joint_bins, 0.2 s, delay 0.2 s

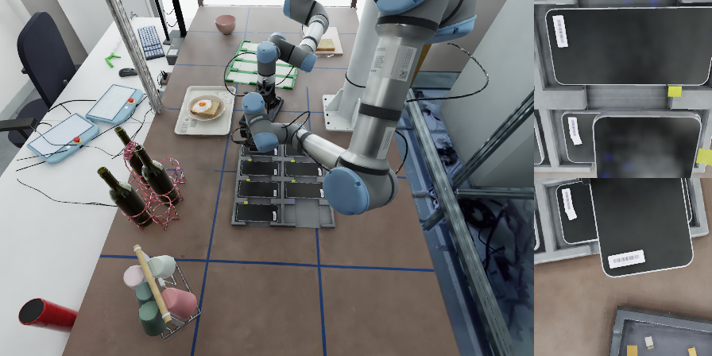R joints 24 -27 70 -92 106 -8, 414 104 94, 0 -1 -100, 99 -16 0, 12. L joints -43 -105 -95 -129 -128 -158, 443 277 86, -1 -34 -94, 100 -1 0, 76. Camera 369 1127 995, 3 -58 -82, -100 -4 -1

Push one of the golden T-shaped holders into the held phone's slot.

127 130 126 129 126 129 32 128 128 128 128 128 128 104
